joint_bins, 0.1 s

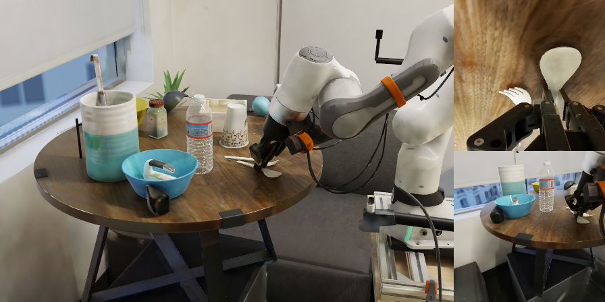R joints -26 -44 59 -159 22 144 47, 397 133 16, 35 -24 -90, 57 82 0, 13. Camera 230 1366 590, 18 -90 -39, -98 -20 0

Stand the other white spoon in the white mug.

130 126 119 134 127 117 124 0
